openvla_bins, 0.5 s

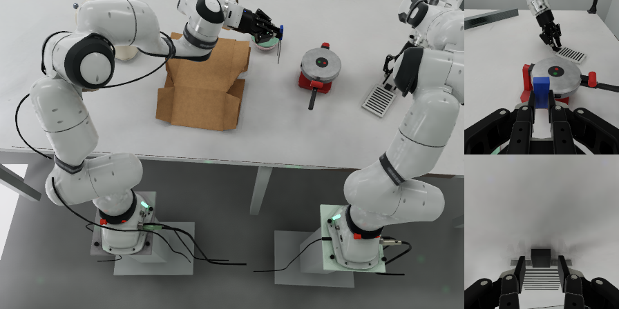R 604 -268 1340, -33 73 59, 81 55 -23, 42. L 156 -413 1194, 90 17 39, 0 91 -40, 18. Camera 1129, 1 -41 -91

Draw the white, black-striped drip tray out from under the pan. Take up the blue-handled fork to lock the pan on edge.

132 103 101 130 129 125 122 128 128 128 128 128 128 0
